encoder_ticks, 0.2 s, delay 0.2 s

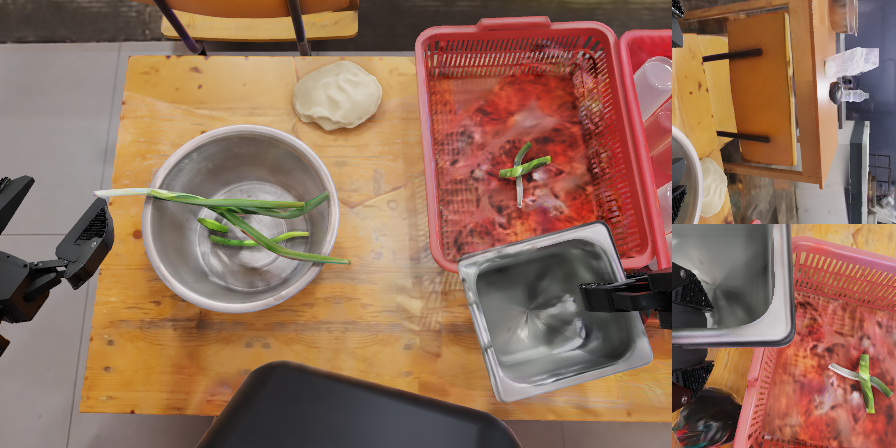R joints 74 -80 -84 -131 -155 69 -54, 264 -288 196, 19 25 -95, 26 -95 -20, 12. L joints 22 10 52 -161 33 64 -37, 371 323 262, 92 -28 -28, -29 -96 2, 82. Camera 142 6 852, 29 2 -96, 1 -100 -2
2888,1134,1090,556,283,2829,1432,12,2302,2165,2636,221,2425,2780,1630,82

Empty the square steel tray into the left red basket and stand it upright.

2926,1189,1188,520,391,2756,1517,0,2302,2165,2636,221,2425,2780,1630,82
